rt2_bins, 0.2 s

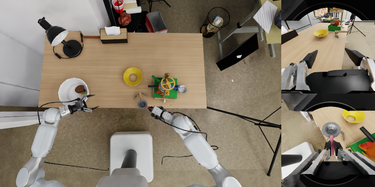R 495 -172 130, 33 58 -74, 87 -50 0, 12. L 555 211 118, 35 -86 -37, -92 -38 0, 89. Camera 474 -110 1127, 13 0 -99, -2 -100 0

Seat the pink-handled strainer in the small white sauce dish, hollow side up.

0 128 107 128 128 128 125 255 128 128 128 128 128 128 29
